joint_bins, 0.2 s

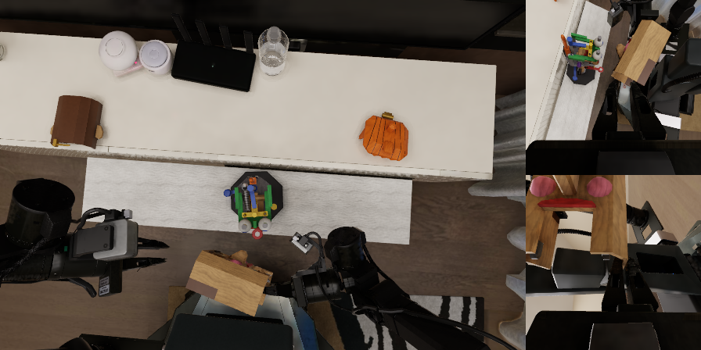R joints 33 86 -37 -10 66 38, 192 -58 227, -27 96 -10, -15 -14 -98, 4. L joints -38 82 -110 68 -26 33, 276 115 369, -5 -76 -65, -93 -20 31, 17. Camera 384 -34 870, 5 1 -100, 8 -100 -1

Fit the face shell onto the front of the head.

128 128 128 128 128 128 0 127 132 124 137 131 160 42
